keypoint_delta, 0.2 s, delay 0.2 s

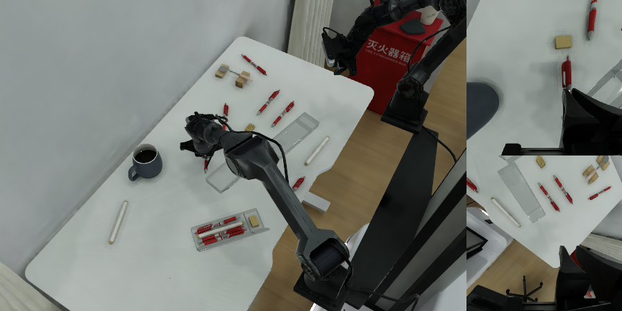R 328 1015 1060, -20 97 16, -22 -20 95, 23. L -89 1181 847, 4 96 28, 100 -4 0, 10. Camera 1232, 0 82 58, 100 0 0

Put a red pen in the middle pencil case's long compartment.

R500500500501501496499499504 L511488490526497488548498502
